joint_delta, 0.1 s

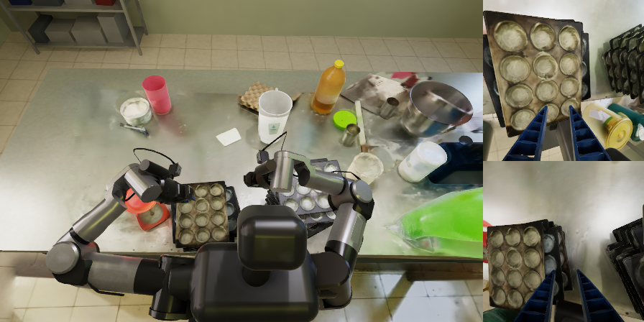R joints -80 -49 43 -118 -77 94 -9, 371 -20 284, 29 28 -91, 9 -96 -27, 29. L joints -21 93 4 -127 111 77 40, 303 225 287, 20 -37 -91, 7 -92 39, 27. Camera -96 49 1243, 52 -2 -85, -1 -100 2

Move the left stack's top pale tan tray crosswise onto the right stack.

R451559557532531486540501 L663450650523485559568501
